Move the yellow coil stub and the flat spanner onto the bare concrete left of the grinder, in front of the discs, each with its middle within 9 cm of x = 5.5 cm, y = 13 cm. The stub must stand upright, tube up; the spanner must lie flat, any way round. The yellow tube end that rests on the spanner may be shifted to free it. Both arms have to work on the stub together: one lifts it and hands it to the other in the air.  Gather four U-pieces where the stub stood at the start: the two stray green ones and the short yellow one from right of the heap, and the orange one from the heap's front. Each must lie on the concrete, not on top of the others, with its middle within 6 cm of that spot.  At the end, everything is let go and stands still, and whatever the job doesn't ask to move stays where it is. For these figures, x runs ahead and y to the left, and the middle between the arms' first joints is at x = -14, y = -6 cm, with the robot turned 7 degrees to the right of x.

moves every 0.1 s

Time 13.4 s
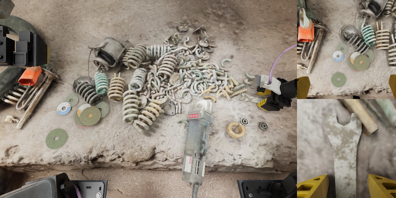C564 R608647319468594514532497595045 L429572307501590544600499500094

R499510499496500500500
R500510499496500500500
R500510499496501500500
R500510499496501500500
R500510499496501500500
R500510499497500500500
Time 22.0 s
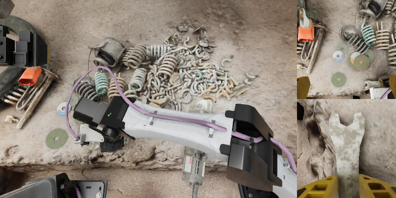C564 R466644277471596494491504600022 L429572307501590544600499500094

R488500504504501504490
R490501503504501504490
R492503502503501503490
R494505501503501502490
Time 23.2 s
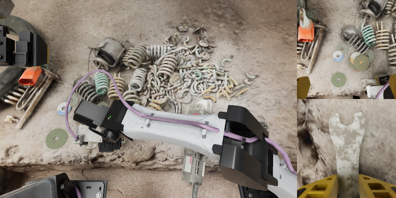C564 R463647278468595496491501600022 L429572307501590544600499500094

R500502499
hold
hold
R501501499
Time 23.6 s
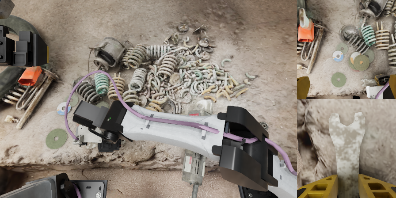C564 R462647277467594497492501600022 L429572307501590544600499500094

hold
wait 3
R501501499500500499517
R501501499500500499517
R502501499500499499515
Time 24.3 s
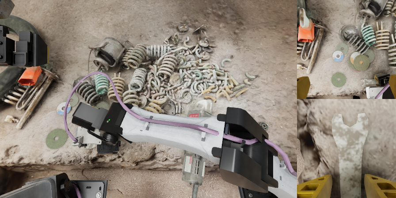C564 R462647277467595497492500600037 L429572307501590544600499500094

R502501502
R502501502
R502501502
R504487502
R506473502
R511461501500502500500
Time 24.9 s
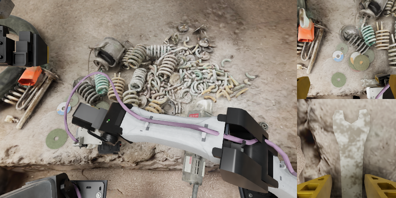C564 R464647276470595497492501600037 L429572307501590544600499500094

R513449502501505502500
R517439505505510505508
R520432507507514508508
R522433508509518509505
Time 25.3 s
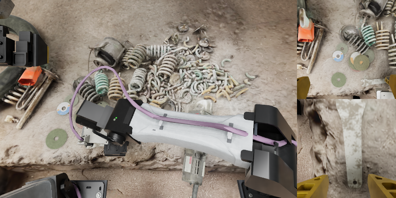C564 R472638276473596501499499600045 L429572307501590544600499500094

R521438509511521510500
R522447510512523511500
R525452509512523510500
R526456507512523511500
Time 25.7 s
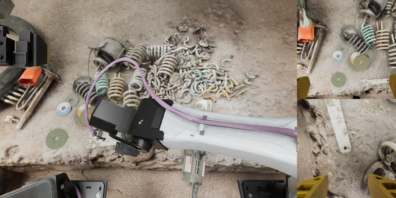C564 R484629277474596515519490598045 L429572307501590544600499500094

R525456507513523512500
R527460507513524512500 L511503505500508499488
R529462507514524512500 L521506509500516499488
R530466507514524512500 L530509513500523498492
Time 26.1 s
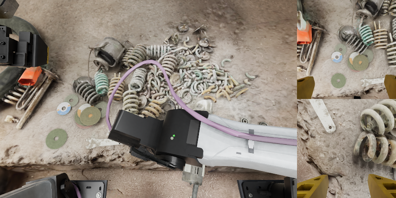C564 R496624276477593529539481590045 L432573308504590544600499493083

R532468507513523512500 L535512515500527497500
R532470507513523512500 L537513515501529497500
R533471507513523512500 L538512515502529496500
R533472506514523512500 L539511514502530496500
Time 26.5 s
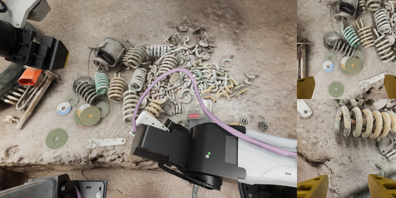C564 R509621276482589542556474578045 L442576312517590541594497467082

R534473506514523512500 L539510513503530496500
R536474506514524512500 L540511511503530496488
R539475506513524511500 L541510508503530495488
R541476505513524510500 L541510506504530494493
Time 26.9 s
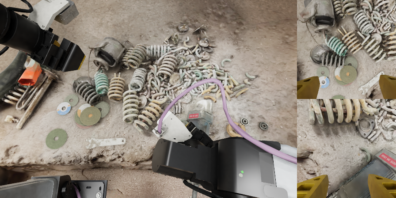C564 R522619276488583554572470562045 L453579316531588536581495442071

R542477505513524509500 L542510505504530494500
R543479504513524508500 L542510503504530494487
R545480504513524508500 L543509502504530493487
R547480504513523508500 L543509499504529492493
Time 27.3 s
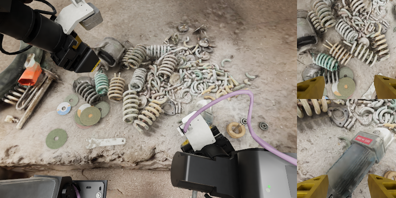C564 R534617275498578563584467543045 L465582317544585528562494422058

R548480504514523508500 L543510497505529492500
R547480504514523507500 L544509495505529491500
R547481503514523507500 L544508494505529491500
R534483504511517506500 L531505496504521493500
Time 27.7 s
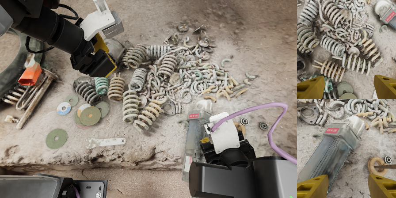C564 R547615275509572569592467522045 L476585316555582519539496408058

R533485503511515505500 L529505494503520493500
R530485504510513505500 L526505493503518493500
R531487503510512505500 L528506492502519492500
R523487504508508504500 L522505493501514494500
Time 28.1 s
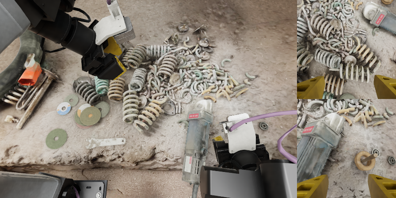C564 R556614275517569570594468509045 L483586315560579513524498403058

R519489504507505504500 L519505494500512494487
R516491505506503503500 L517504494500511494487
R516492505506503503500 L517504493500511494493
R515492505506502503500 L516505493499510495500
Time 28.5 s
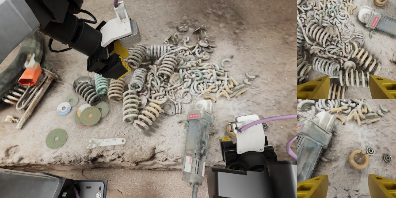C564 R560615275518568571595469506045 L486587315564577510515500401046

R513492505506502503500 L515504493499510495500
R513492506506502503500 L515504494499509495500
R512492506505502503500 L514504494499509495500
R511492506505502502500 L514503494499508496500
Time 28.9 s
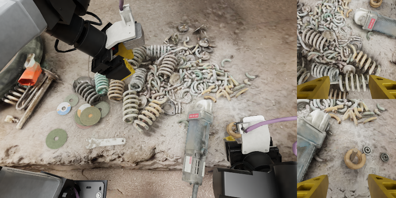C564 R563615275519568571595469504045 L489587314565575507509501400046

R507491506505501502500 L511502494499507496500
R505491505505501502500 L509502495498505497500
R504490505505501502500 L507501495498504497500
R503490505505501502500 L506501496497503497500
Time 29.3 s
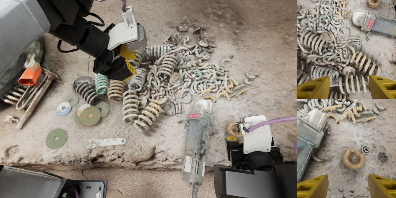C564 R564615275519567571595469504045 L490588314566575505506502400046

R503490505505501502500 L506501496498503497500
R503490505505501502500 L506500496497503497500
R503491504504500502500 L505500496498502497500
R502494503503500501500 L503500496498501498500
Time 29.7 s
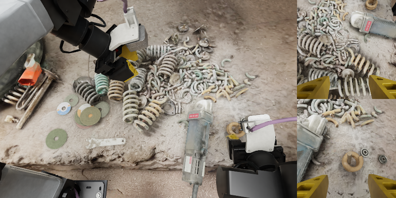C564 R565614276518565573596471502045 L492588313567574503504500400046

R501497502 L501499497
L500500498
L500500498
hold
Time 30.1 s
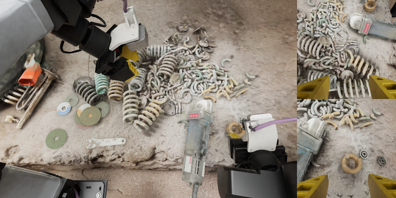C564 R565613276518564574596471502045 L492588313568573502504500400046

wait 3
R502507507
R504512513
R504515516
R498510513500496502500
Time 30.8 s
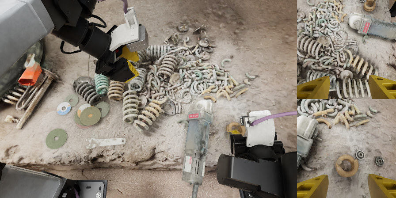C564 R568617280522565573595468499045 L492588313568573502504499400046

R493507511501495503500
R492506510501496503500
R494506510501497503500
R494506509501497503500
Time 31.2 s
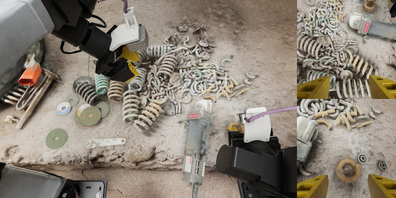C564 R569619282521565573595469500045 L492588313568573502504499400046

R494505509501497503500
R494505508500497503500
R494504508500497503500
R493503505500497503500
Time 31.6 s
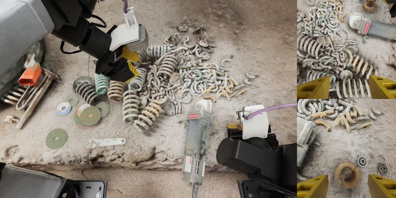C564 R569621285521564574595468501045 L492588313568573502504499400046

R492502503500497503500
R492501501500498504500
R494501501500498503500
R495501500500498503500
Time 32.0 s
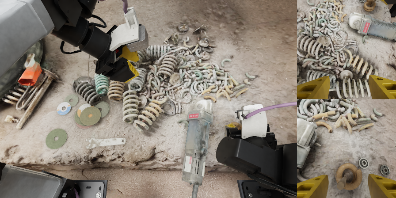C564 R569621285520564574595468501045 L492588313568573502504499400046

R495501500500499503500
R495501500500499503500
R496500500
R497501499
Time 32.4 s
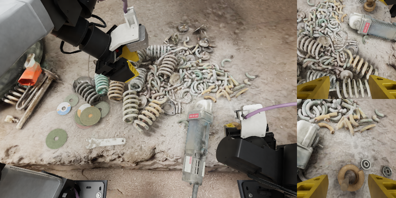C564 R568621286519564575595470502045 L492588313568573502504499400046

R498501499
R499501499
hold
hold
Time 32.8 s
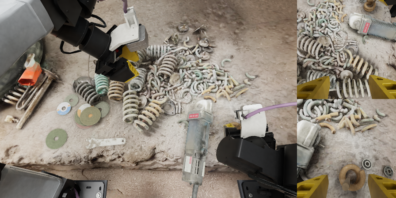C564 R568621286518564575596471502045 L492588313568573502504499400046

hold
R500500499499500500460
R501500500499500500460
R501500500500500500475
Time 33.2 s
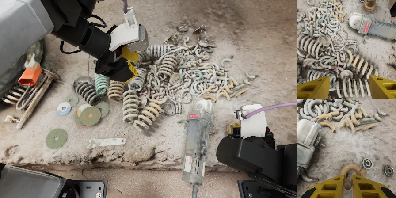C564 R567621285518565574596471503006 L492588313568573502504499400046

R500500500500500500494
R501500500500500500494
R500500500500500500494
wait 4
R504486501500498500494
R509472502500496500494
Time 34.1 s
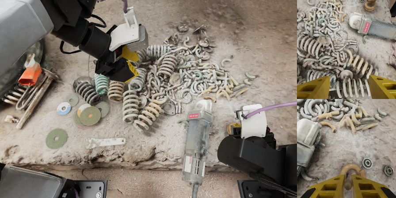C564 R568620285517566574596471504007 L492588313568573502504499400046

R510458503501493499494
R508449504501490499494
R503447504501487497494
R503449502501484496494
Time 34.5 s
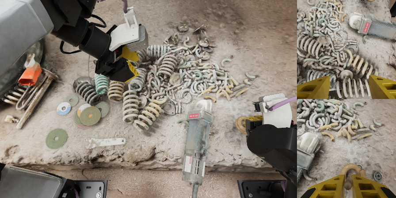C564 R571607286509565575596474511007 L492588313568573502504499400046

R502450501500483495494
R501450501500482496494
R494449502501480497494
R488451502501477497494
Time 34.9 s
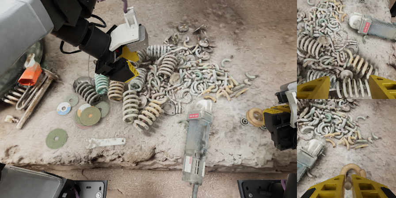C564 R572592286498565576593473526007 L492588313568573502504499400046

R473460503501475498494 L510502496502507497500
R462467504501474499494 L520504491504514495500
R451478505502475500494 L529505488505519492500
R445484507503477502494 L534505487506522489500
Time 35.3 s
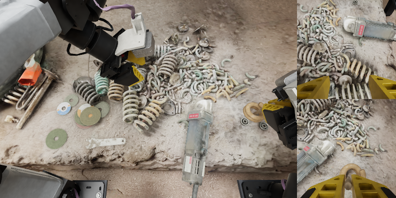C564 R564587286485569571583469547007 L497588309570572497493503400046

R441485507504478505494 L535507488505523488500
R440481508505480507494 L535509487505524487500
R439478509506481509494 L535509486505524486500
R438476509506481510494 L534507484505523485500
